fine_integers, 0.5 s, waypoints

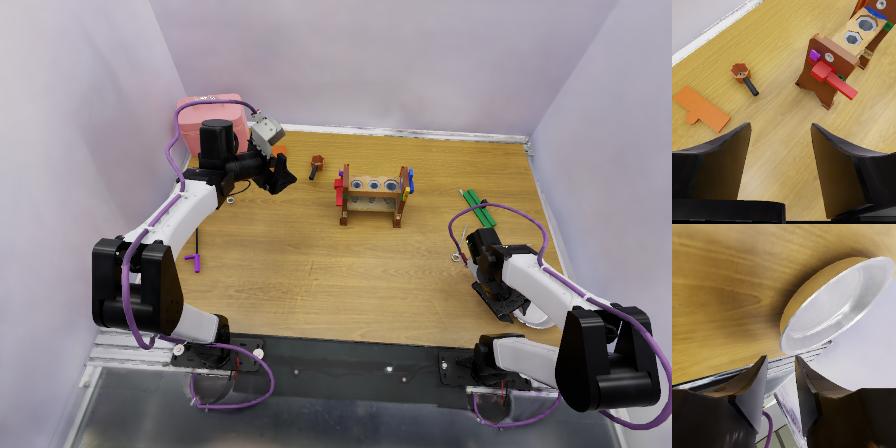R 126 -382 41, 5 -50 -87, 46 -76 46, 29. L 389 182 205, 63 -68 -37, -73 -68 0, 62. Camera -171 36 843, 54 2 -84, 6 -100 2
12594,-38218,4086,25418,6363,-1032,2947,38943,18174,20474,20944,-9072,14196,6152

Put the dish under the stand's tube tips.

13661,-39009,2287,25487,6384,-456,3034,38946,18158,20493,20938,-9077,14200,6128
